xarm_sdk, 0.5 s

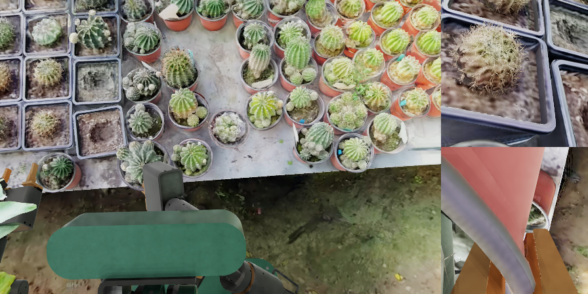R 291 106 314, 33 52 -79, -91 -5 -41, 5. L 345 424 241, 92 -1 -38, 10 -95 28, 72. Camera 222 -56 1101, 19 -1 -98, -2 -100 0
right.set_servo_cartesian([291.3, 106.3, 313.9, -152.6, 27.6, -73.7])
right.set_gripper_position(54)
left.set_servo_cartesian([344.8, 424.2, 241.0, 143.6, -61.7, 39.1])
left.set_gripper_position(850)

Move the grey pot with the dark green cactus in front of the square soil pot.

right.set_servo_cartesian([284.4, 218.9, 244.8, -152.6, 27.1, -61.2])
right.set_gripper_position(0)
left.set_servo_cartesian([344.8, 424.3, 240.9, 143.5, -61.7, 39.2])
